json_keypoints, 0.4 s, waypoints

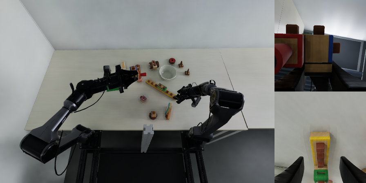R 288 -245 56, 29 41 -86, -80 60 2, 50. L 217 38 380, 39 -92 -7, 16 0 99, 31. Camera -170 16 934, 48 1 -88, 2 -100 0
{"right": {"points": [253.7, -294.3, 160.0, 316.1, -265.5, 55.6, 260.3, -223.5, 57.1]}, "left": {"points": [169.9, 148.5, 387.9, 220.9, 38.3, 405.2, 213.0, 38.5, 354.9]}}

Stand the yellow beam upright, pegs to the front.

{"right": {"points": [267.9, -274.2, 121.3, 331.2, -245.5, 17.3, 273.4, -204.4, 17.6]}, "left": {"points": [169.9, 148.5, 388.0, 218.4, 38.3, 389.9, 215.3, 38.4, 370.2]}}
